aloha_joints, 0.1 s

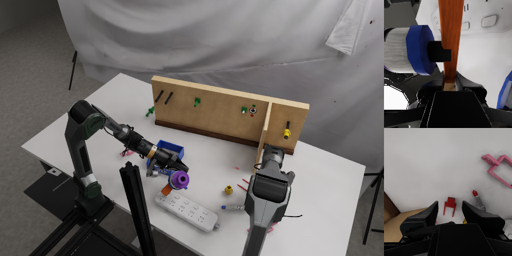R joints -5 109 -72 0 50 104, 377 -219 71, 14 4 -99, -99 4 -14, 54. L joints -12 99 -30 77 -51 82, 261 68 102, 26 -83 -49, 23 54 -81, 22. Camera -314 -331 1018, 60 38 -70, 53 -85 0
[-0.210, 1.725, -0.523, 1.343, -0.887, 1.428, 0.22, -0.081, 1.907, -1.260, 0.000, 0.874, 1.820, 0.55]

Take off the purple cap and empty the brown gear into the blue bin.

[-0.210, 1.725, -0.523, 1.343, -0.887, 1.428, 0.00, -0.027, 1.772, -1.089, -0.186, 0.678, 1.716, 0.55]
